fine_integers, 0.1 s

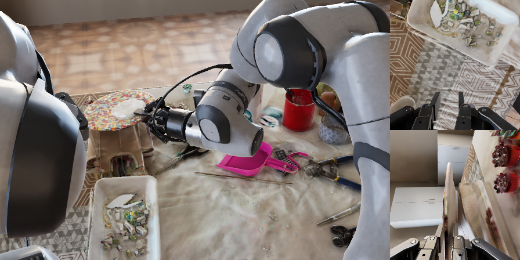R 694 47 93, 67 72 -20, -14 -14 -98, 16. L 368 256 183, 0 -1 -100, -93 -37 0, 30. Camera -349 82 887, 76 -13 -63, -17 -99 0
69358,4746,9340,-16725,6641,-5419,1601,36822,25603,18306,25992,-17558,52,2963

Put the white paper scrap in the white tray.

69256,4624,9313,-16725,6641,-5419,5597,36826,25604,18307,26019,-17552,26,3023
